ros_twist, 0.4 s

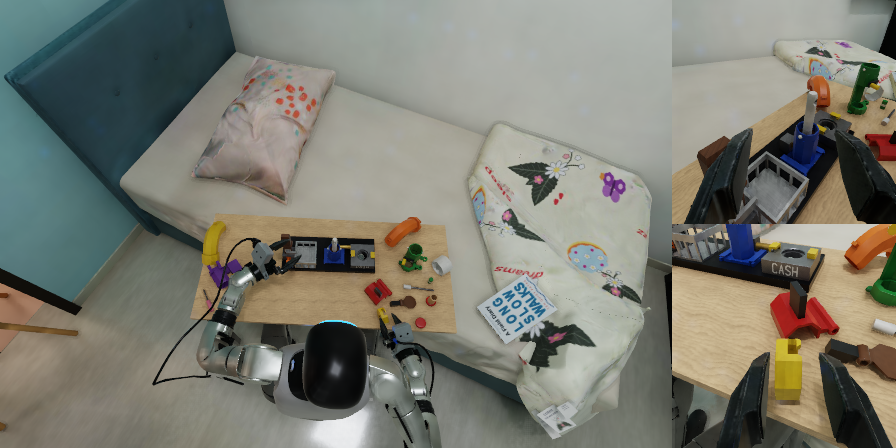R 181 -173 142, 89 37 -25, 38 -92 0, 35. L 332 121 269, 66 -75 -1, -75 -66 -1, 59. Camera -105 -14 1226, 48 1 -87, 6 -100 2

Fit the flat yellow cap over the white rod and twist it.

right_twist: {linear: {x: 0.002, y: 0.000, z: 0.002}, angular: {x: 0.00, y: 0.00, z: 0.00}}
right_gripper: {position: 0.035}
left_twist: {linear: {x: -0.007, y: 0.184, z: -0.031}, angular: {x: 0.04, y: 0.03, z: 0.05}}
left_gripper: {position: 0.060}
